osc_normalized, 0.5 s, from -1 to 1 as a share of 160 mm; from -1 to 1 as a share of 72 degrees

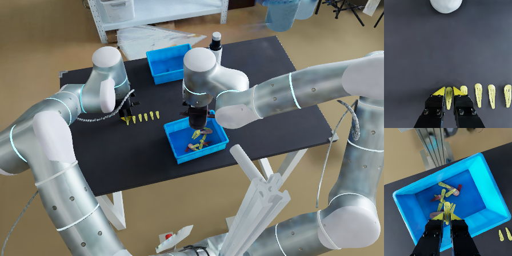R 508 -37 98, 0 -1 -100, 33 94 -1, 10. L 679 248 13, 0 0 -100, -4 -100 0, 12. Camera -108 146 1091, 52 -13 -85, -25 -97 0

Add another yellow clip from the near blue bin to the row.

[0.047, 0.037, -0.001, 0.000, -0.001, -0.086, 0.93, 0.000, 0.000, 0.000, 0.000, 0.000, 0.000, 0.84]
